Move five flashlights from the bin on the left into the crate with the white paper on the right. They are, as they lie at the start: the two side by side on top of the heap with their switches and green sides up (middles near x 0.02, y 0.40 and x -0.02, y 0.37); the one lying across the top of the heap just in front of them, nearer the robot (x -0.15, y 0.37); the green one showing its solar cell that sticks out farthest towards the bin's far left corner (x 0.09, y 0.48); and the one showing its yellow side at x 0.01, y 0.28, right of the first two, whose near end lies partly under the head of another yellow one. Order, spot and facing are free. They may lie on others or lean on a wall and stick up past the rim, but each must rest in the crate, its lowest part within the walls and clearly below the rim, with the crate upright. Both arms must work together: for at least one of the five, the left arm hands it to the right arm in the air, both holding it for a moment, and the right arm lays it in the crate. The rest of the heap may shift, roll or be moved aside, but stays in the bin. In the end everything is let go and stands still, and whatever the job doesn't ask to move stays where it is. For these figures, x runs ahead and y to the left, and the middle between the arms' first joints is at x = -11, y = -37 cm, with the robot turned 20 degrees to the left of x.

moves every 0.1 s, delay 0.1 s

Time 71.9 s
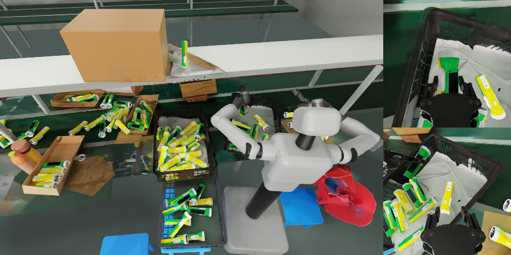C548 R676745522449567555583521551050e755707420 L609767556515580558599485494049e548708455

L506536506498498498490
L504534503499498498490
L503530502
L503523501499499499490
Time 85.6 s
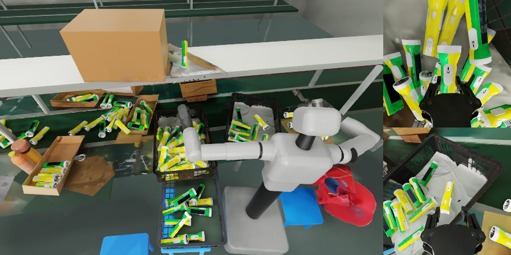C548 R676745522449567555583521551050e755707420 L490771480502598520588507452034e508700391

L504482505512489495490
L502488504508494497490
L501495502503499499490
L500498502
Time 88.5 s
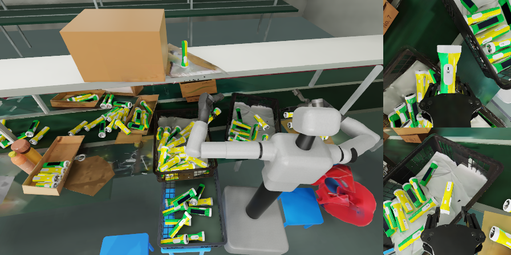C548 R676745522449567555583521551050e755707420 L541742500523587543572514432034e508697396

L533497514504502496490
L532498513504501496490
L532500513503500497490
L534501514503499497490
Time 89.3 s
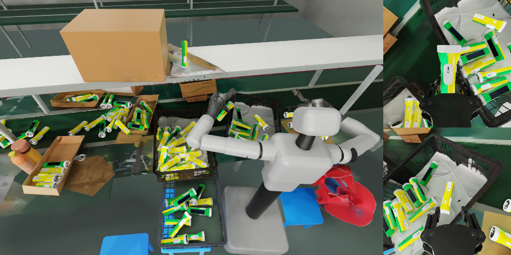C548 R676745522449567555583521551050e755707420 L568739512532579553575513435034e509693407

L533504513500497498490
L534505514499496498490
L533504515499496498490
L531507515497497498490
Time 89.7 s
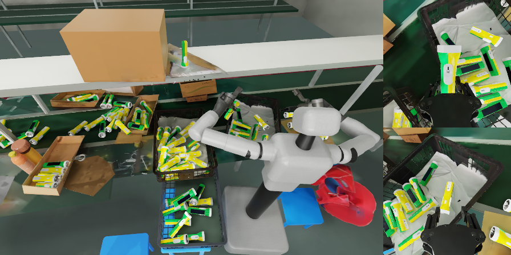C548 R676745522449567555583521551050e755707420 L582740518532577555580510440034e513690417

L532508515496497498490
L531508515496496499490
L531511516495497498490
L531513517494497497490
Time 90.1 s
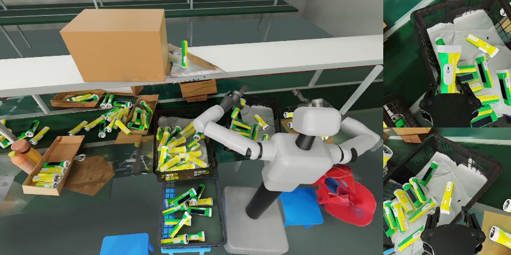C548 R676745522449567555583521551050e755707420 L594742524532579553583504444034e519688430

L528515517494497497490
L527517517494497496490
L526519517493496495490
L526520517493497495490
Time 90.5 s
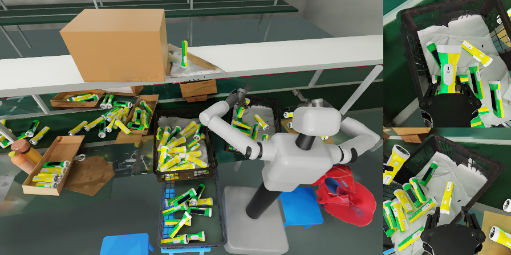C548 R676745522449567555583521551050e755707420 L606748530534581547585494448034e528687441

L525522517492496494490
L524524516491495493490
L523525515492495493490
L522527514492494493490
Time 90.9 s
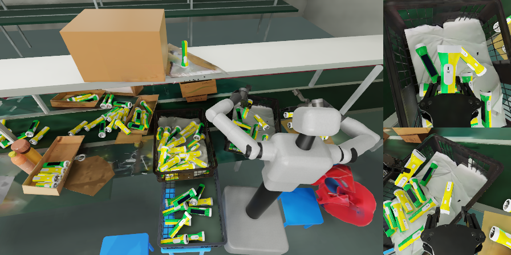C548 R676745522449567555583521551050e755707420 L616756537539583540587480455034e538690450

L521529513490493493490
L517525510491494494490
L515527508491493494490
L516532508490491493490
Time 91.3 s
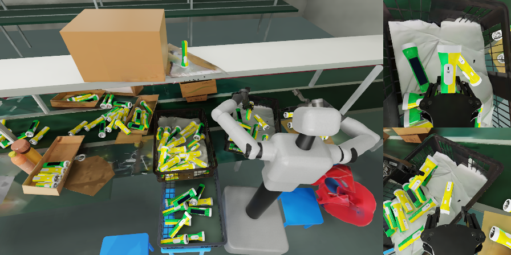C548 R676745522449567555583521551050e755707420 L624765542544583534588467467034e548696456

L512527506492493496490e519524507
L508526503493494498490e515525504
L508527502493493497490
L507528499494494498490
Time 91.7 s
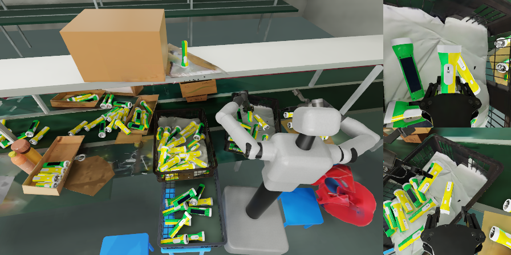C548 R676745522449567555583521551050e755707420 L628775545546584530589459480034e555704459

L505519500496496499490
L503516499
L502515499e504517498
L501514498e503518497
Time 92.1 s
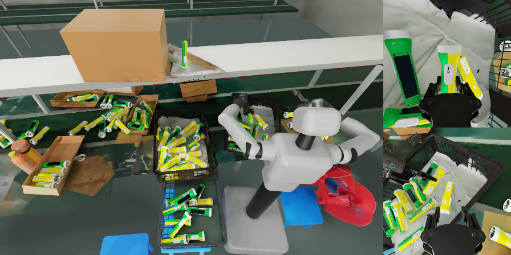C548 R676745522449567555583521551050e755707420 L630782545545585528589457486034e558708460

L503512497
L502509498
L502508498
L502508498
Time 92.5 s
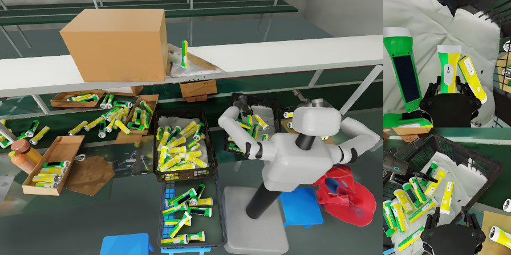C548 R676745522449567555583521551050e755707420 L630786545546584528589456487034e559713459

L501509498
L501509498
L501508498
L501505498
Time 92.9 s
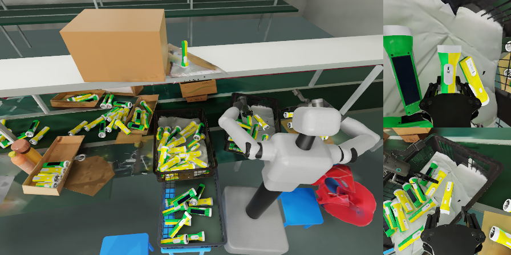C548 R676745522449567555583521551050e755707420 L630788545546584528589456487034e560713459

L501504498
L500504498e501506499
L500504498e501506499
L502503498
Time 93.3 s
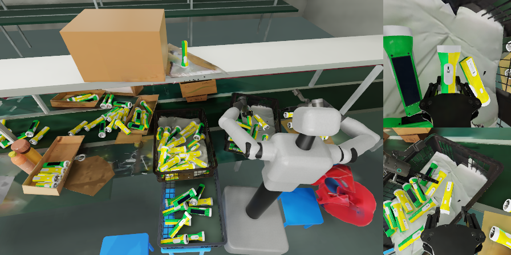C548 R676745522449567555583521551050e755707420 L630789545546584528589457486033e560714459

L501501499
hold
hold
hold
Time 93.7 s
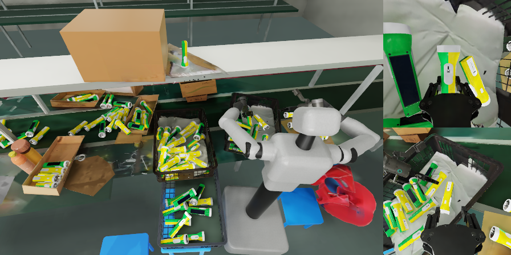C548 R676745522449567555583521551050e755707420 L630789545546585528589456487033e560715459

hold
hold
L500500500500500500514
L500500500500500500514
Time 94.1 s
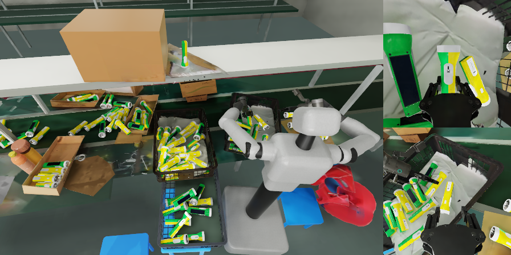C548 R676745522449567555583521551050e755707420 L630789545546585528589456487033e560715459

L500500500500500500512
hold
hold
hold
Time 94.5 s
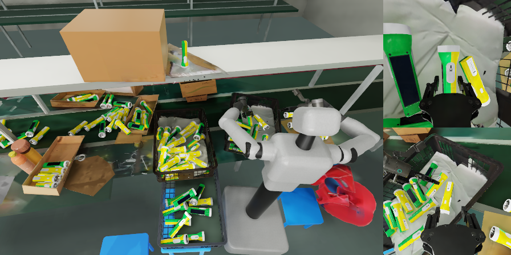C548 R676745522449567555583521551050e755707420 L630789545546585528589456487045e560715459

hold
L495491500
L491482501
L487468505
L486460505502499499500
L490455505506499498500
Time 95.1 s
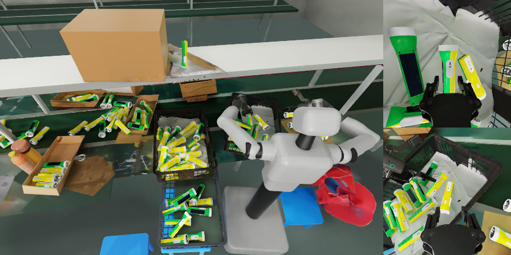C548 R676745522449567555583521551050e755707420 L627781545545585527589456487045e556712458

L494455503508499498500
L497455502509498498500
L498454502509498499500e482498491
L499472501505499499500e491502495
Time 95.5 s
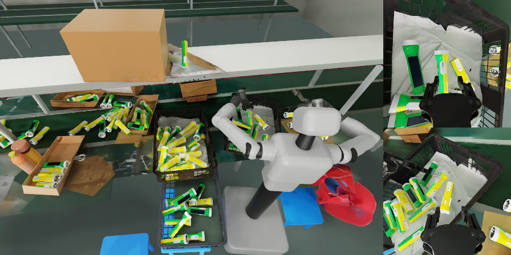C548 R676745522449567555583521551050e755707420 L624764546546581537589457484045e548707456

L502490500
hold
hold
hold
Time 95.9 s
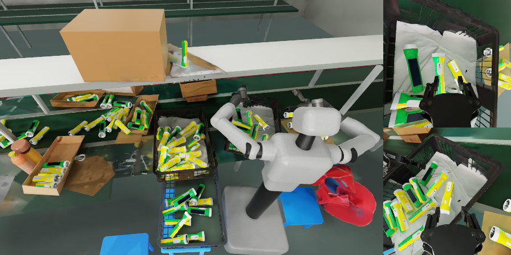C548 R676745522449567555583521551050e755707420 L624759546547579539588456483045e546708455

hold
hold
hold
hold
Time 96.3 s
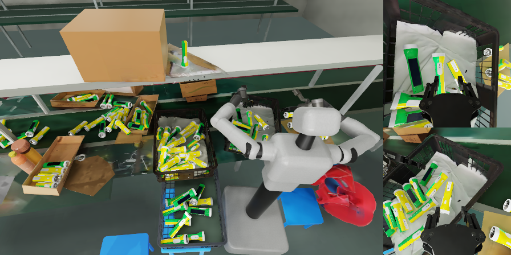C548 R676745522449567555583521551050e755707420 L624759546547579539588456483045e546708455

hold
hold
hold
hold
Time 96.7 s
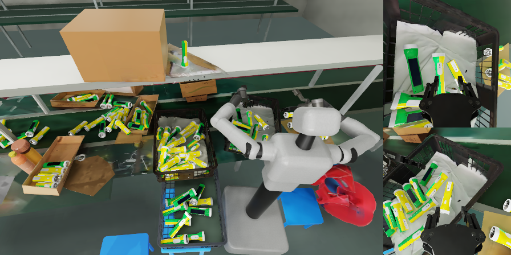C548 R676745522449567555583521551050e755707420 L624759546547579539588456483045e546708455

hold
hold
hold
hold
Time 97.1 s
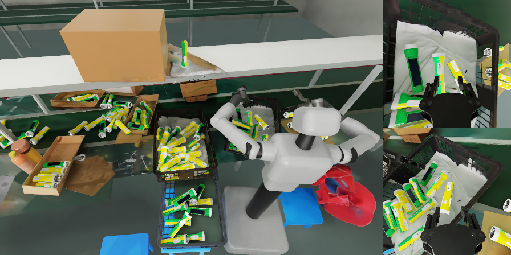C548 R676745522449567555583521551050e755707420 L624759546547579539588456483045e546708455

done
